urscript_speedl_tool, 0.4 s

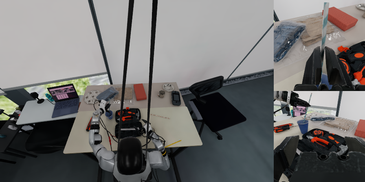R 13 830 377, -70 12 70, 71 0 71, 81. L -250 824 559, 40 37 84, 90 0 -43, 5. Camera 994, 0 75 66, 100 0 0

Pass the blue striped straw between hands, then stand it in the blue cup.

speedl(in_tool([0.000, 0.000, 0.000, 0.00, 0.00, 0.00]), a=5) # right
rq_move(0) # right
speedl(in_tool([-0.063, 0.002, 0.012, 0.01, 0.02, 0.00]), a=5) # left
rq_move(247) # left
